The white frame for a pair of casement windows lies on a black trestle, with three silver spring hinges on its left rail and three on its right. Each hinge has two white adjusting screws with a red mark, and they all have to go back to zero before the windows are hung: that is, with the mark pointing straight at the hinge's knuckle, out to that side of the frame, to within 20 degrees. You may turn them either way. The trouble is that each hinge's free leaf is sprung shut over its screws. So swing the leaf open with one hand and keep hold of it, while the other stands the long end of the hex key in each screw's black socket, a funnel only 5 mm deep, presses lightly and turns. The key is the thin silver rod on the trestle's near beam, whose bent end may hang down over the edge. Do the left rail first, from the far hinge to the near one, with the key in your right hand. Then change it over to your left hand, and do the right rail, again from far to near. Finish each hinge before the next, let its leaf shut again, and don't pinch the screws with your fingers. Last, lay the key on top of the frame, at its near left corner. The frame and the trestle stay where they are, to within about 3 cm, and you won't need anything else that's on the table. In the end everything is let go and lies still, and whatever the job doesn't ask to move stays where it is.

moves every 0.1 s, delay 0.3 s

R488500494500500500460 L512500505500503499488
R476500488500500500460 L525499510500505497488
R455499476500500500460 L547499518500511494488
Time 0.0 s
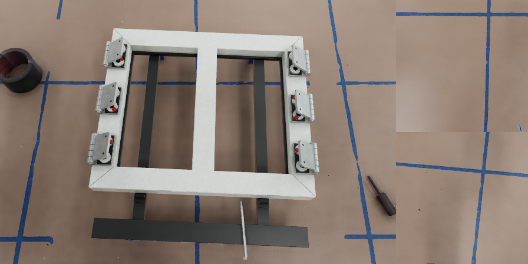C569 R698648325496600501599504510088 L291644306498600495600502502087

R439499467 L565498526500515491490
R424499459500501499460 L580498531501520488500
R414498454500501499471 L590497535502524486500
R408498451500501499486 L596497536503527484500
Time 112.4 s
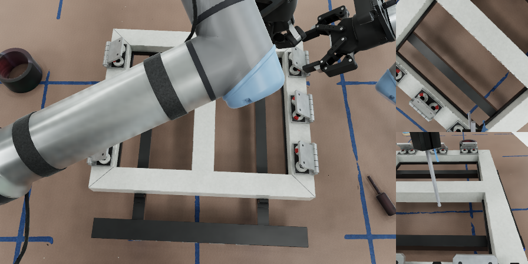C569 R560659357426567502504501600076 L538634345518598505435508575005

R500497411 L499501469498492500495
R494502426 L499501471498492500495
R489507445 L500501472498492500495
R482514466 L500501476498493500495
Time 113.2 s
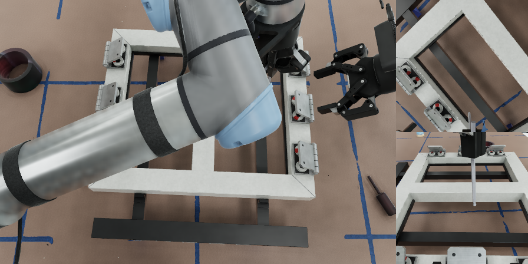C569 R563655331426567502504501600076 L537634333518598505426511566005

R487512500 L501501496
R493506500 L501501497
R496503501 L501501497
R498501501 L501501497
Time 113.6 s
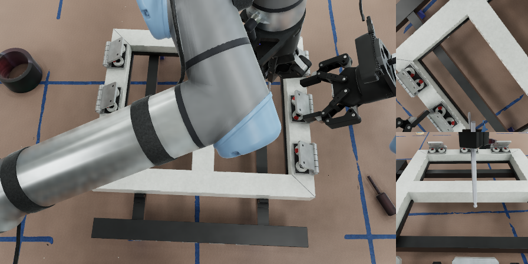C569 R557661329426567502504501600076 L537634330518598505424511564005

L500501498
hold
hold
hold
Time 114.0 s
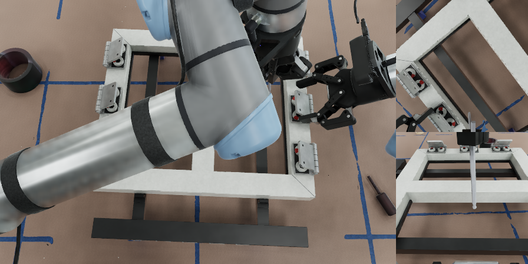C569 R556662329426567502504501600076 L537635329518598504424511564005

hold
R500500500500500500460
R500500499500500500460
R501500499500500500460
R501500499
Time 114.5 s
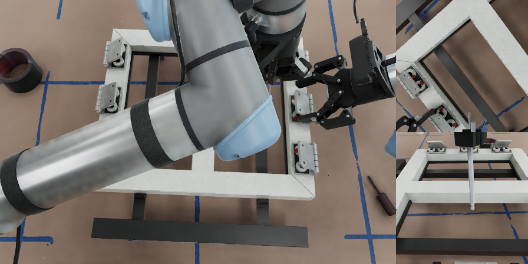C569 R556662329426567502504501600076 L537635329518598504424511564005

R504497499500500500460
R507494499500500500460
R513491499500500500460 L507501502
R519488500500500500460 L513503503
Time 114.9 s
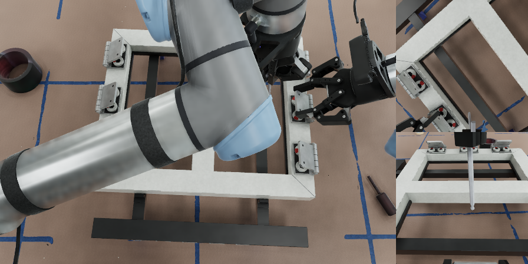C569 R556662329426567503504501600055 L537635329518598504424511564005

R524490499 L524507506500502500495
R528492499 L533509507501503499495
R526496499 L539512508501504499495
R524499500 L542514508501504500495
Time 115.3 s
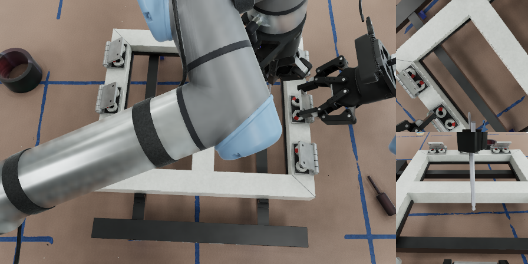C569 R558660329426567503504500600055 L538635329518598504424511564005

R517501500 L541519507501504500495
R512501500 L540523506501504500495
R508502500 L532524504501504500495
R505502500 L525523502501504500495
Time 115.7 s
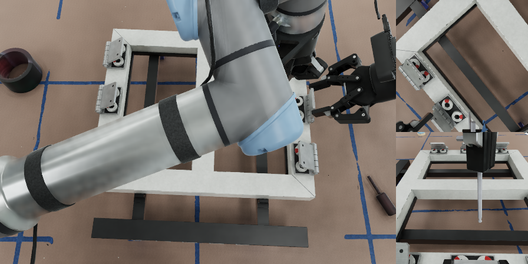C569 R563659329425567503504500600055 L546638331518598504426511566005

R504502500 L517517500
R503502500 L511511499
R503502500 L507505499
R503502500 L504502499
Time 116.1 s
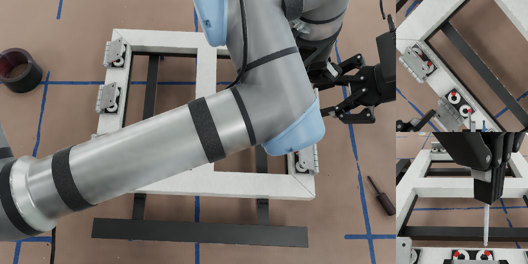C569 R565658329425567503504500600054 L554644333518598504428510568005

R503502501 L503500499
R503502501
R502502500
R502502500
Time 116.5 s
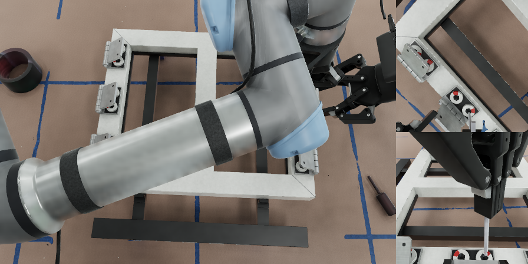C569 R565658329425567503504500600054 L556646333518598505429510570005

R502502500
R502502500
R502502501 L498500500499497500495
R502502501 L498501500499494499495
R502502501 L497503500498491499495
R502502500 L497506500498489499495
R502502500 L496507500498489500495
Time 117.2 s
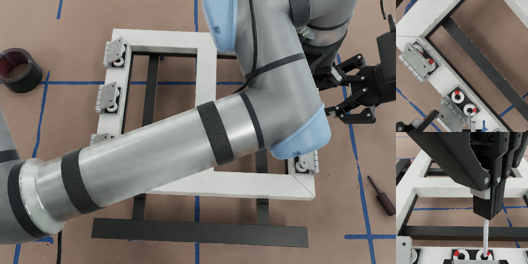C569 R565658329425566503504500600054 L556646332518598504429510569005

R502502500 L497508500498492500495
R502502500 L498508500499495500495
R502502501 L499509500499497500495
R502502501 L499510501
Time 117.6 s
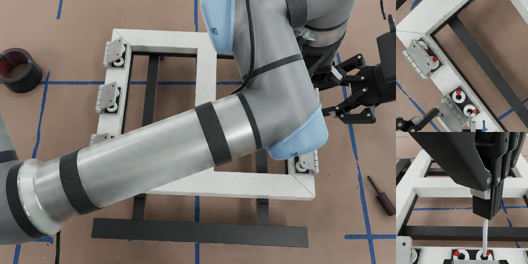C569 R565658329425566503504500600054 L556646332519598504423512563005

R502502501 L499510501
R502502500 L499509501
R502502500 L499509500
R502502500 L499508500501508501495
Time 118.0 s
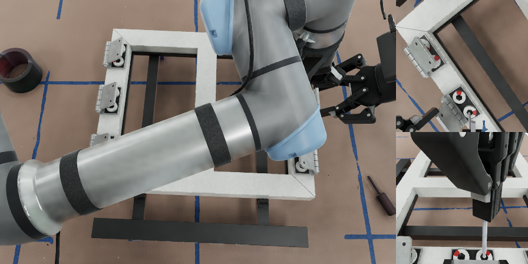C569 R565658329425566503504500600054 L556647332519598504421513561005

R502502500 L499507500503516501495
R502502500 L499506500507538502495
R502502501 L499505500511558503495
R502502501 L498505500514575504495
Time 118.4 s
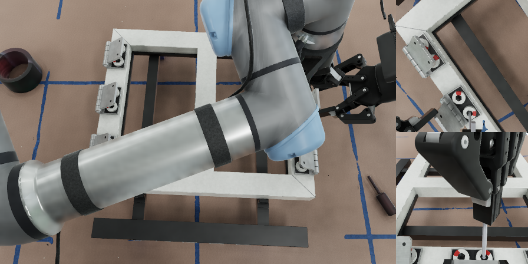C569 R565658329425566503504500600054 L556648333519598504422512562005

R502502501 L498505499516585504495
R502502500 L498505499517591505495
R502502500 L497505499518594505495
R502502500 L497505500519597505495
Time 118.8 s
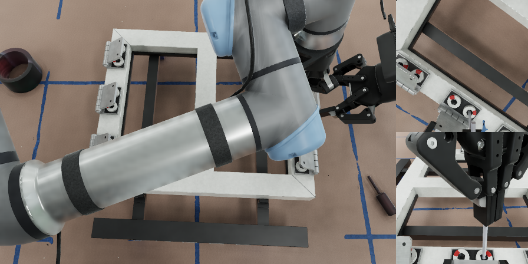C569 R565658329425566503504500600054 L557648333519598504454505588005

R502502500 L497504500519600505495
R502502500 L497504500520603505495
R502502500 L497504500521606505495
R502502501 L497504500521610506495
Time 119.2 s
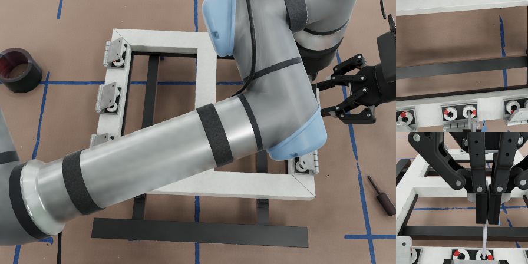C569 R565658329425566503504500600054 L557648332519598504521492598005

R502502501 L498504500522613506495
R502502500 L498504500518593505495
R502502500 L498504500514573504495
R502502500 L498504500510553503495
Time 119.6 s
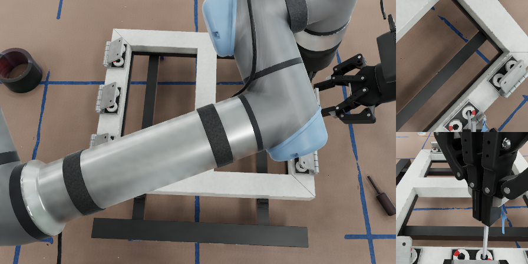C569 R565658329425566503504500600054 L557648332519598504578482560005

R502502500 L498503499506534502495
R502502500 L498503499503518501495
R502502500 L498503499502509501495
R502502501 L498503499501504501495
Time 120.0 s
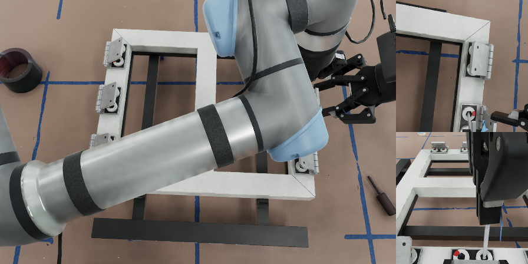C569 R565658329425566503504500600054 L556648333519598504598481503005

R502502501 L498503500
R502502501 L498503500
R502502500 L498503500
R502502500 L498503500
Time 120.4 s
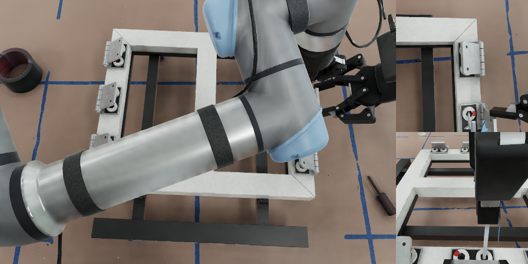C569 R565658329425566503504500600054 L556648333519598504598481491005

R502502500 L498503500
R502502500 L497497500
R502502500 L496491499
R502502500 L497490495
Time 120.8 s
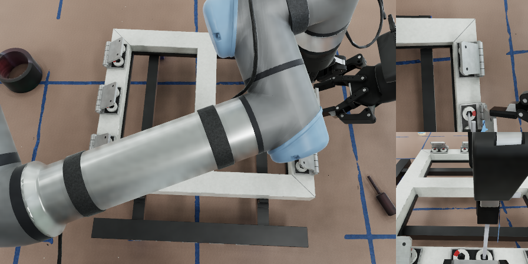C569 R565658329425566503504500600054 L556649332519598505598482490005

R502502501 L498489490
R502502501 L500492483499500500495
R502502501 L500495477
R502502500 L501499476500501500495
R502502500 L501501478
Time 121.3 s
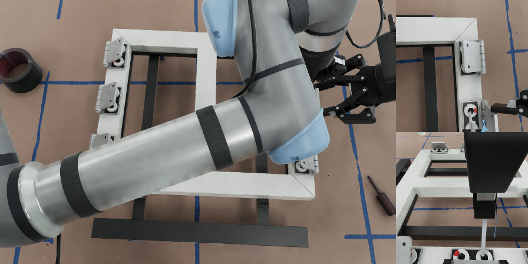C569 R565658329425566503504500600054 L555647331518598504598482490005

R502502500 L501501485
R502502500 L501501491
R502502500 L500500495
R502502501 L500499498
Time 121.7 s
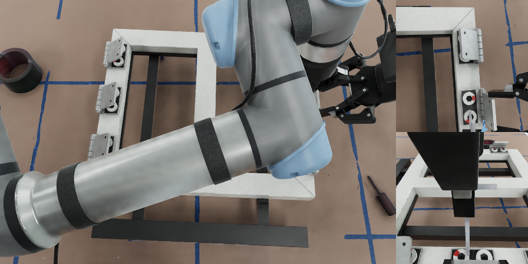C569 R565658329425566503504500600054 L555647326518598504598482489005

R502502501
R502502501
R502502500
R502502500
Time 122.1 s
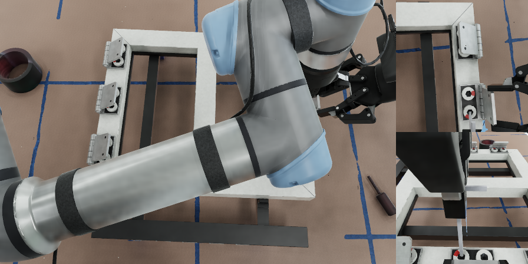C569 R565658329425566503504500600054 L555647324518598504598482488005

R502502500
R502502500
R502502500 L500501500
R502502501 L500502500
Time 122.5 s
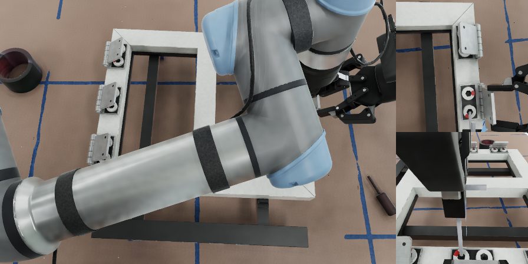C569 R565658329425566503504500600054 L555647324518598504598482489005

R502502501 L500504500
R502502501 L501506500
R502502500 L501507500
R502502500 L501508499
R502502500 L501508499
R502502500 L501507499
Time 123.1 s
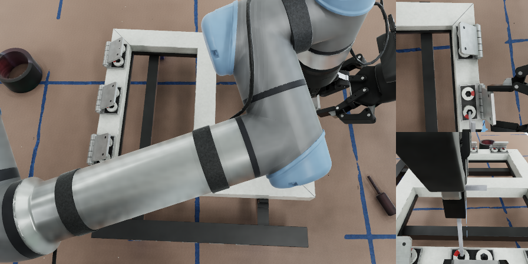C569 R565658329425566503504500600054 L556647324518598504598482489005

R502502501 L501507500
R502502501 L500506500498492500495
R502502500 L500505500497485500495
R502502500 L499505499493466499495
